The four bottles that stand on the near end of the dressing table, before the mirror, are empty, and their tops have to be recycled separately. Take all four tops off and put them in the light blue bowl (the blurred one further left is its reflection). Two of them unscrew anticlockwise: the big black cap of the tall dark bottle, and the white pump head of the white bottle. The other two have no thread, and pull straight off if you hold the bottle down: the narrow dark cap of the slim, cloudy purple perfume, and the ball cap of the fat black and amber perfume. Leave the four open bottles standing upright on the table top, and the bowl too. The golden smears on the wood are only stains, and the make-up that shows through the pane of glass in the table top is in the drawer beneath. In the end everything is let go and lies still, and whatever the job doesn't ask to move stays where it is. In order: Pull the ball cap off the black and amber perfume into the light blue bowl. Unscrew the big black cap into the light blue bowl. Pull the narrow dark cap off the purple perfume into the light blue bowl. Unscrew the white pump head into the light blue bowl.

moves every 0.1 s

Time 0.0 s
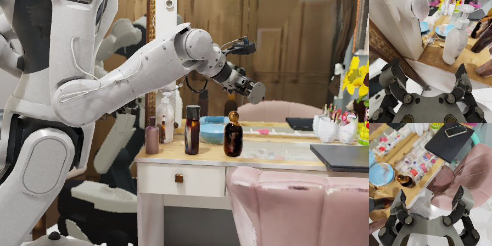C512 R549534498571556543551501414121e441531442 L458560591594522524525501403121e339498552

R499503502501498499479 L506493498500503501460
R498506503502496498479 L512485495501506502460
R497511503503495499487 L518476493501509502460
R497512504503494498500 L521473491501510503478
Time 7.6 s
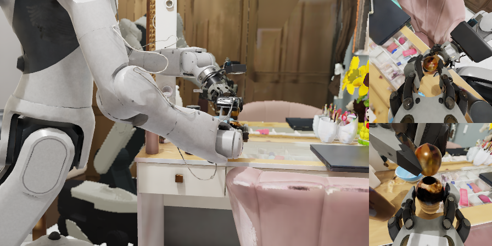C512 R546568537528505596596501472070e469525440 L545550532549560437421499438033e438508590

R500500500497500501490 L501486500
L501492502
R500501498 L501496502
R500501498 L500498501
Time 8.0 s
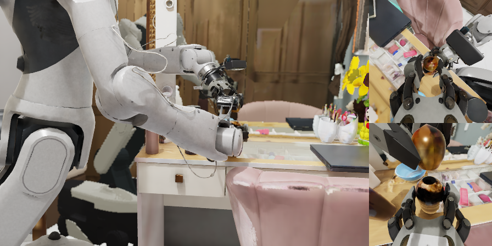C512 R546568537528508596596501472070e469525439 L545548532549559436421499439033e438508591

R500501498 L500498501
R500501498
R500501498
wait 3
R500501500500500500534 L499496506501496502490
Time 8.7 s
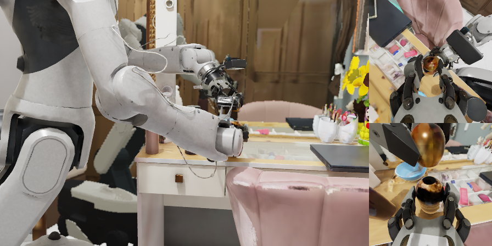C512 R546568537528508596596501472073e469525439 L545547533550560437422499437033e437508591

R500501500500500500534 L497491512502492504490
R498500494500500500528 L494490522502489505490
R497497489500500500509 L491493531503486506490
R498497491 L494497522502490504490
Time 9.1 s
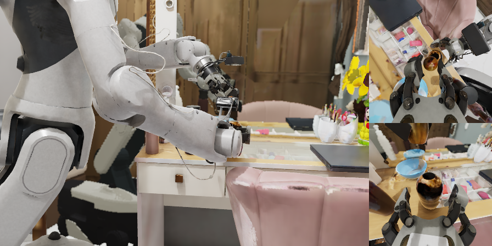C512 R545568534528509596596501472103e468525436 L543544543555566449434496425033e433509594

R496495483 L494503519502491504490
R493492473 L492509527503487507490
R495496477 L494507522502490505490
R495495481 L496510520502490504490
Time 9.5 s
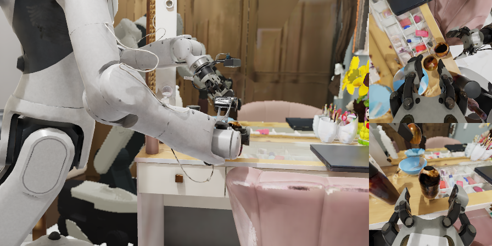C512 R542567526528509596596501472103e465524429 L540547552557572460448494415033e430511596

R494490480 L495517526503487506490
R496493482 L495515521503490505490
R498497492 L496516519503490505490
R499498499e504496495 L496521523503487506490
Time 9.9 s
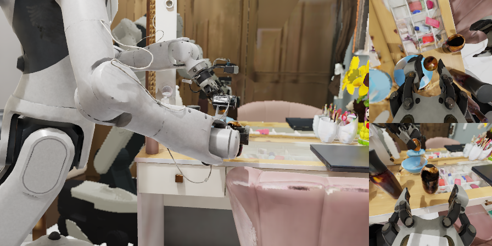C512 R541565520528509596596501472103e462522424 L539554562557578473464494407033e428512596

R500497501e505496496 L496519518502490505490
R500497501 L497522516502491506490
R501496502 L498527519503488507490
R501497502 L498523516503489505490
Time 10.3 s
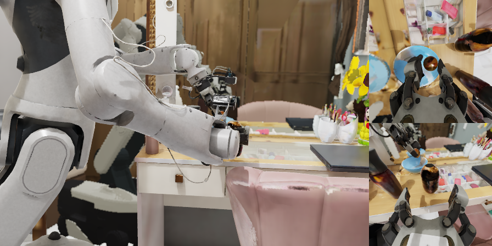C512 R541565520528509596596501472103e463521423 L538563570553583485481495402033e428513594

R500497502 L499524513503490505490
L499529513503489506490
L499527512502490506490
L501521507501494504490
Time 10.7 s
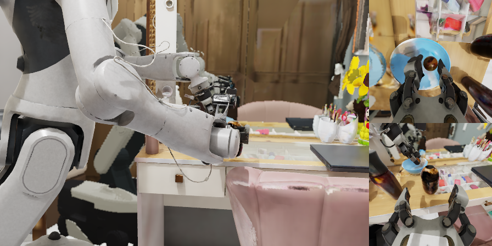C512 R541564520528508596596501472103e463521423 L537573575548588495495497400033e430513590

L503518505501496502490e505502489
L502515504502497501490e504502490
L501513501501498501490
L500511501500498501490
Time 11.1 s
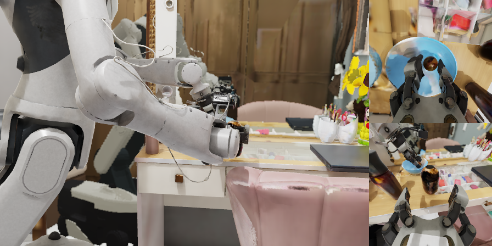C512 R541564520528508596596501472103e464521423 L538579576547588498500498400033e432513587

L500508502
Re504497498 L501506502501499501490
Re505497497 L501506501
L502506500501499500490
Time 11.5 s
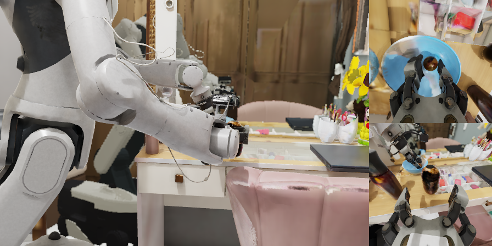C512 R541565520528509596596501472103e464521422 L538582577546589500502499400033e433513586

L501506501501499500514
L501505500500500500514
L501502500500500500512
hold
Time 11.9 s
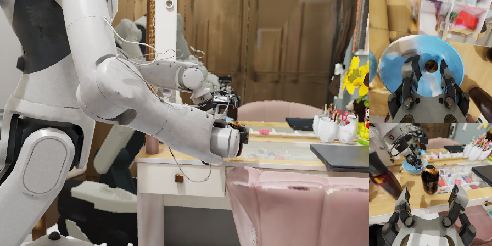C512 R541564520528508596596501472103e464521422 L538583577546589500503499400045e433513586

hold
hold
hold
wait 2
R497501500501498500487 L498493499500501500500
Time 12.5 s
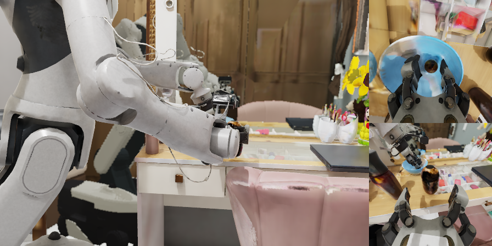C512 R540564520527508596596501473101e465521422 L538583577545589500502499400045e432513586

R494501500501496500487 L497486498
R488504499501494500491 L491477494500507499500
R484504499502493500500 L484473490500513499500
R489505499501495501500 L488483494500509499500
